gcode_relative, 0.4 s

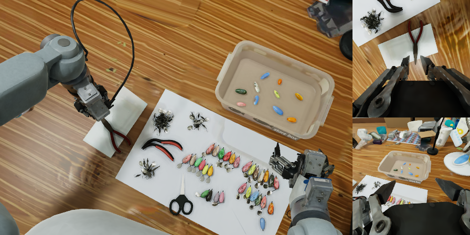R 403 -215 204, 77 13 -63, 17 -99 1, 101. L 345 313 67, -11 -18 -98, -84 54 -1, 29. Camera 112 4 1196, 25 9 -96, 33 -94 0

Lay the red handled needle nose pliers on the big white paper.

T2 G91 G1 X-4.8 Y-4.1 Z-27.3 A0.0 B0.0 C0.0 S28.4
